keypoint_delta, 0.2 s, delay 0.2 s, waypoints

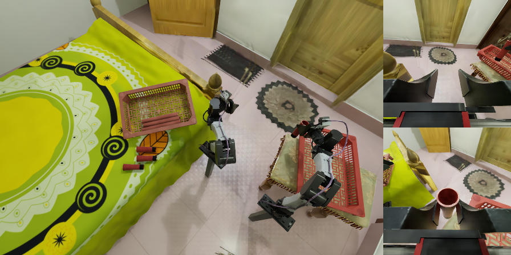R 659 974 557, -21 16 96, 97 15 18, 38. L 273 979 728, 82 -1 57, 56 -18 -81, 56. Camera 1220, 0 87 49, 100 0 0

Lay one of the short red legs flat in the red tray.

R558472418621604479547588449 L403494481449538587419566529
